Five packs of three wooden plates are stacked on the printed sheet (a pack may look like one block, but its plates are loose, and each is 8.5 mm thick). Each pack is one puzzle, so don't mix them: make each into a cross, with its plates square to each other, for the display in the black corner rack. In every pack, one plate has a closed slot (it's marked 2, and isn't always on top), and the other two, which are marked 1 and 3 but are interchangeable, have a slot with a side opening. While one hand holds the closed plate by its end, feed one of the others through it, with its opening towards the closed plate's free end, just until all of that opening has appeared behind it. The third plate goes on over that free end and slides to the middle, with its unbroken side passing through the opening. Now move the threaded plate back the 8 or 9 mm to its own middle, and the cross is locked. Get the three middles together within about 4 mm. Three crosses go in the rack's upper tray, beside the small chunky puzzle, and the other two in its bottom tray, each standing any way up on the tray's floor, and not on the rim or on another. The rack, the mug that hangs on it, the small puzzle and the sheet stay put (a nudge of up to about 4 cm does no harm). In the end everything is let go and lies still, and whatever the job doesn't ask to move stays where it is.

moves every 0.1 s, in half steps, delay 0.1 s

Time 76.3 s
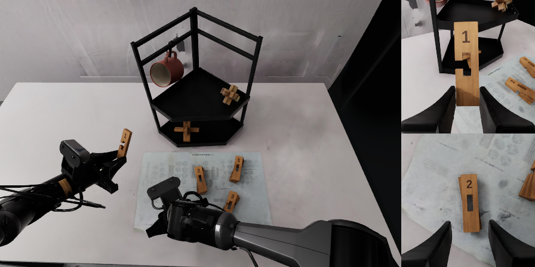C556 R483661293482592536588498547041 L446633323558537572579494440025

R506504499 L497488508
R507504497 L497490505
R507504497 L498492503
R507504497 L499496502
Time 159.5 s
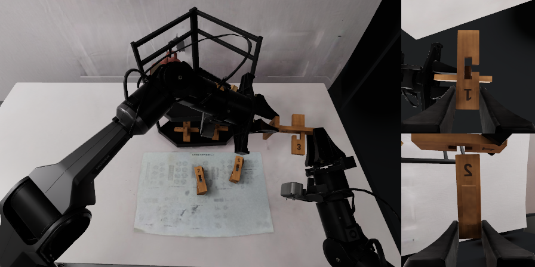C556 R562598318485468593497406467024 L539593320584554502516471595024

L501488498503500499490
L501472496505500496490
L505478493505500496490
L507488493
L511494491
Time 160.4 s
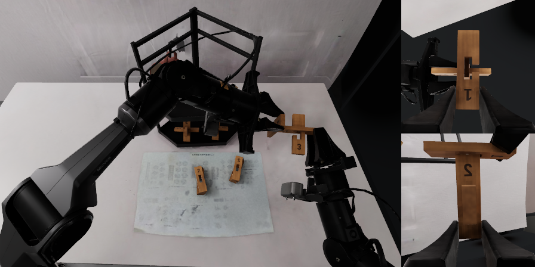C556 R562598318485468594497406467024 L541591320585552504515469594024

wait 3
L502500494
L503502492
L502504490
L500506486
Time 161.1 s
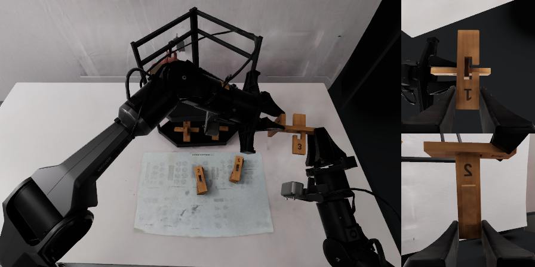C556 R562598318486468594497406467024 L541591320585552505514468594024

L501510488
L501512488
L500508490
L500504490
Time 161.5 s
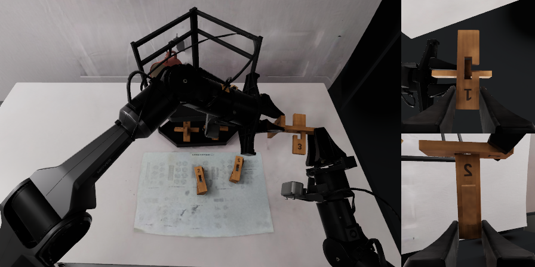C556 R562598319486468594496405468024 L541592320585552506513468594024

L500502490
L500502490
L500502490
L500502490
L500502493
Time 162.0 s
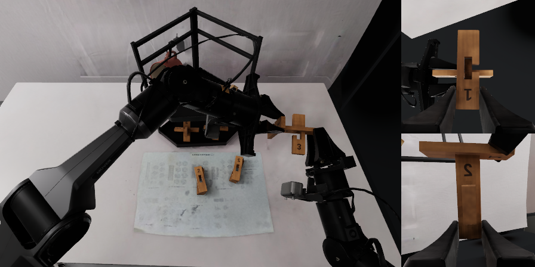C556 R562598319485468594496406468024 L541592319585552505514469594024

L499500494
L499500494
L499500494
L499500494
L501500496
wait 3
L501500498498500492490
L504498501497502483490
L510498500496502485490
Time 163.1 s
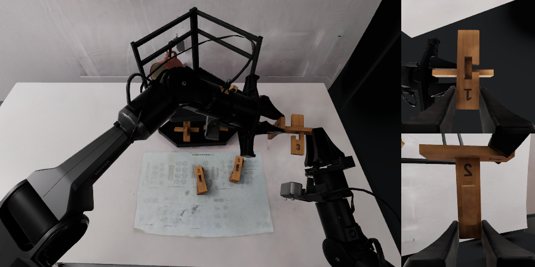C556 R562598318484468594496405468024 L541592319587549505513468594024

L514498500497502491490
L513498502
L516498501
L522500500
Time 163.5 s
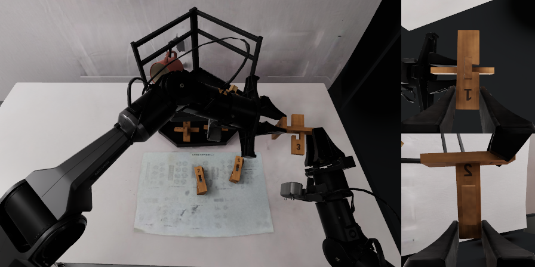C556 R562598318484468593497406467024 L543592319589546504513468594024

L523500499
L522500500
L523500499
L519502501
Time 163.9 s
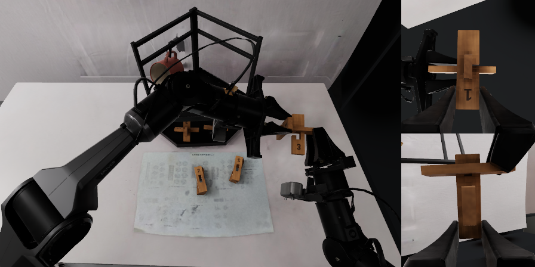C556 R562598318485468593497406467024 L545592318589545503513468594024

L519502501
L522502500
L519502501
L520502499
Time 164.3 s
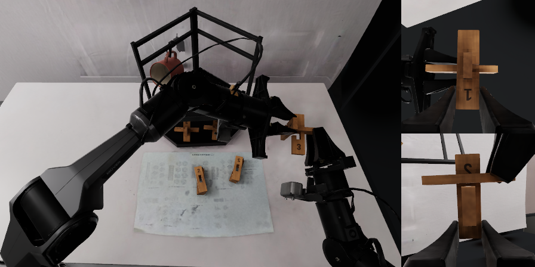C556 R562598318485468593497406467024 L548592318589545503513468594024

L522502500
L519502501
L521502498
L523502499
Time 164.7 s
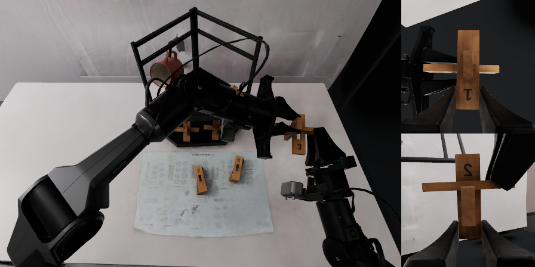C556 R562598319485468594497406467024 L550592318589546503513469594024

L524502497
L518502498
L513502499
L510502500
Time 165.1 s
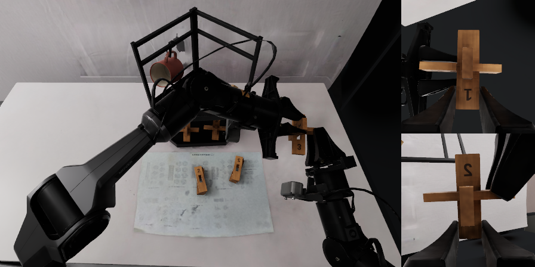C556 R562598319485468594497405467024 L552592318589546503513469594024

L507502500
L507502500
L507502500
L504502501
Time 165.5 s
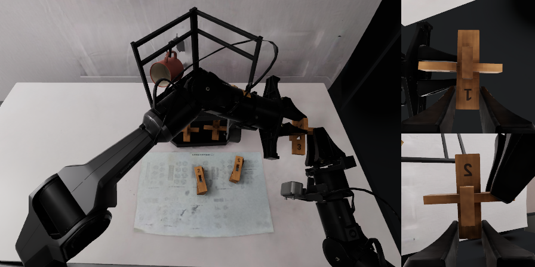C556 R562598319485468594497405468024 L552592318589546503513469594024

hold
hold
hold
L500500500500500500540
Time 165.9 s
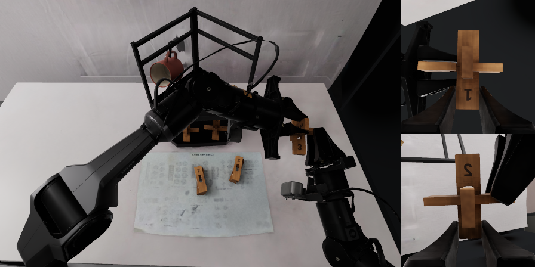C556 R562598319485468594497405468024 L553592318589546503513469594024

L500500500500498500540
L499500504500498500535
L494498515501496498515
L494498515
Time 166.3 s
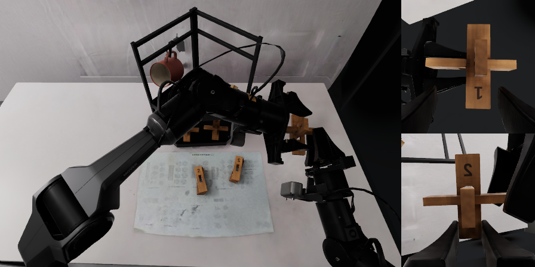C556 R562598319485469594497405468024 L554592315589546500515470594070

L494498515
L494498513
L497498508
L496500502501496498531
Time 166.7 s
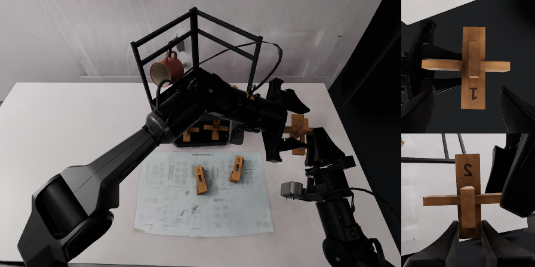C556 R562598319485469594497405468024 L553592317589546502514470594070

L493500495501494498531
L498502492501494498517
L507496486
L508508491502502490500
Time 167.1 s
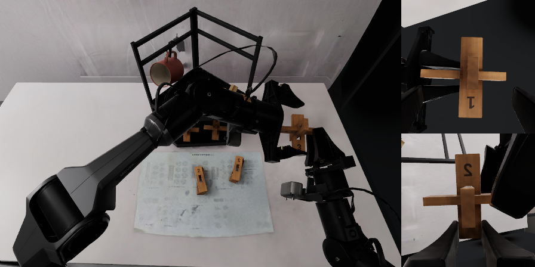C556 R562598319485469594497405468024 L553595318589546505510470595099

L509522494500508483500
L507528500500510478500
L507526507500508476500
L505514513500504483500
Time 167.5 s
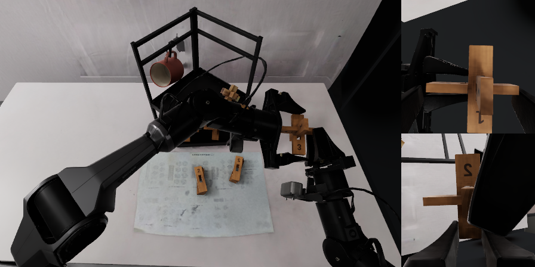C556 R562598319485469594497405468024 L554599316592539501511470595099

L504504515501502491500
L503496517
L502490518
L503488517
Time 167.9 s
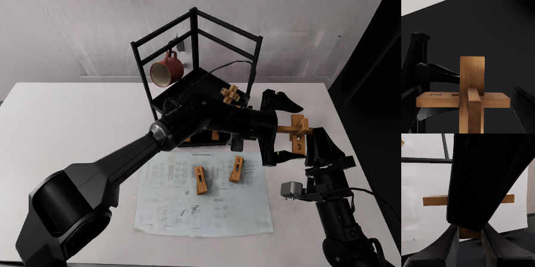C556 R562598319485468594497405468024 L555600320594533501510469594099

L501490516
L499494512
L498496506
L498496503
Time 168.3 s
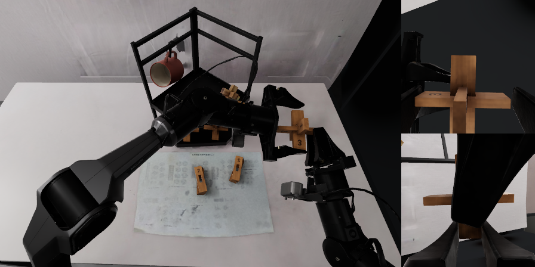C556 R562598318485468594497406467024 L555599321594533500510469594100

L498496503
L493500495
L489504485
L478504487500504490500
L472496488500506483500
L471488492502508477500
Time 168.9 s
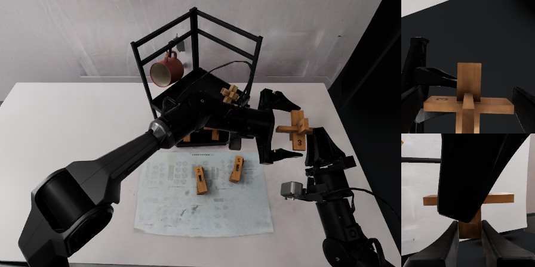C556 R562598318485468594497406467024 L553602321595532500510470595100

L475484490500510478500
L483484486500510483500
L485484483501508488500
L484486484502506494500
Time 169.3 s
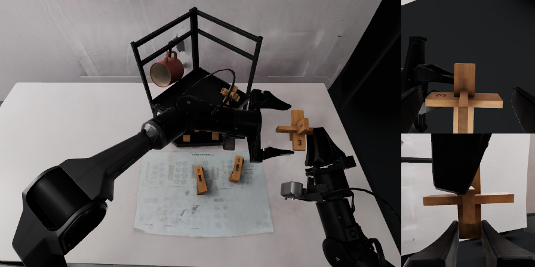C556 R562598318485468594497406467024 L549602322597522499508470595100

L481486485501506496500
L483486486501504496500
L489486485501504496486
L494488484502504497486
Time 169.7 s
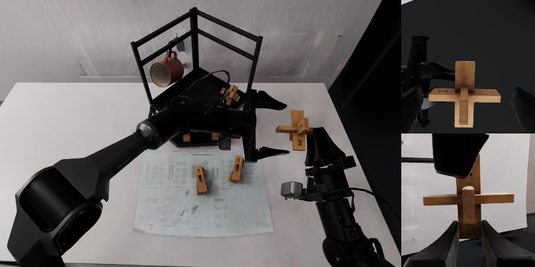C556 R562598318485468594497406467024 L547601322598522499508469595096

L499488484501506498493
L499488484
L499488484
L499488487
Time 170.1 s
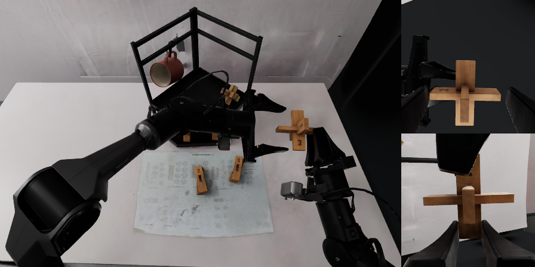C556 R562598318485468594497406467024 L547601322598521498509469595087

L498488489
L498492492
L501494496
hold
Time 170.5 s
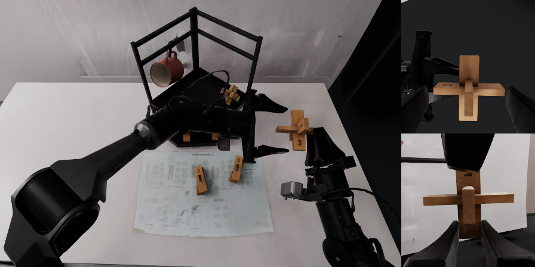C556 R562598318485468594497406467024 L546600321598521496510468594087

hold
hold
hold
L500500500500500500460
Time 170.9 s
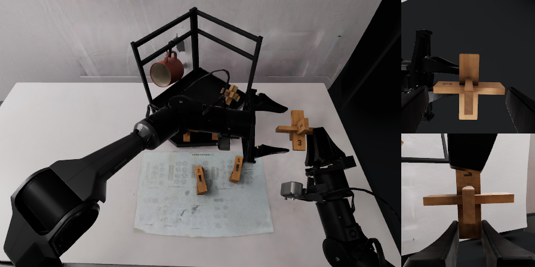C556 R562598318485468594497406467024 L546600321598521496510468594087

L500500500500500500460
L500502500500500500460
L500500500500500500460
L500500500500500500461
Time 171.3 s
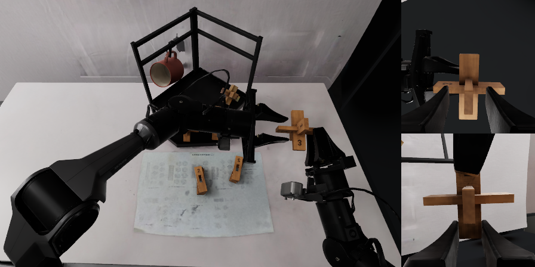C556 R562598318485468594497406467024 L546600321598521496510468594022

L500500500500500500478
L501502498500500500493
L501500498500500500493
L501502498500500500493
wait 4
R500500500500500500521
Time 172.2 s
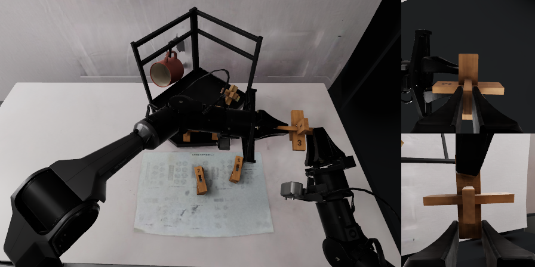C556 R562598318485468594497406467024 L546599321598521497510468594008

R500500500500500500521
R500500500500500500515
hold
hold
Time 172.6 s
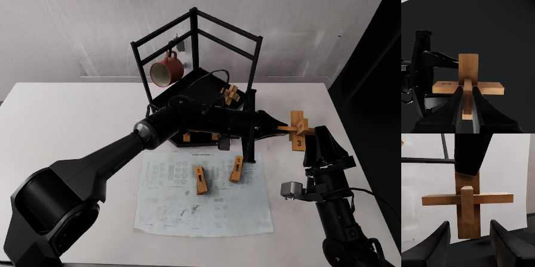C556 R562598319485468594497406467045 L546600321598521497510469594008

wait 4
R505502493
R510506485
R512524462493492510500 L468498507516500509493
R513538439486484520500 L436498514532498517493
R488554448470470540500 L423502530556498532493
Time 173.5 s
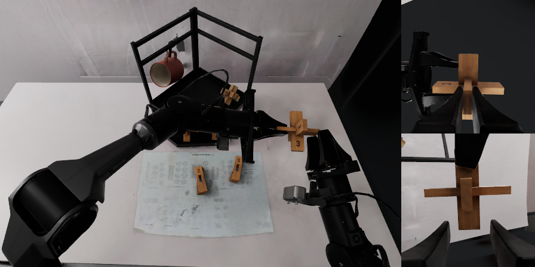C556 R564600314484469594502405469045 L543599321597524498511464593008

R461566465455460554500 L427506542574498541493
R444568478445458564500 L433512554582496550493
R437572483437460566500 L434510564588494552493
R434566483434466564496 L430506576589494554493
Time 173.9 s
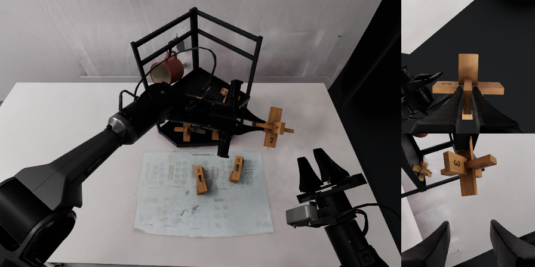C556 R558611309471488595537407500045 L532601327589545511524434571008

R434560483431472561500 L427504581588494556493
R434560483424480557500 L426500582587496558493
R437562483418486555500 L423496583585496559493
R439566479411496550500 L424488581584500561493
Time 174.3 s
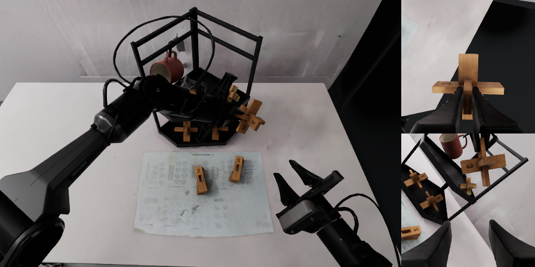C556 R548619307460512591559427535042 L522603336574559532545421541008

R441568476409502546500 L424480581583502563493
R443568473408514538500 L425472580582504564493
R449560472415516528500 L428464579581506566493
R466544479437520517500 L453468557557504544493
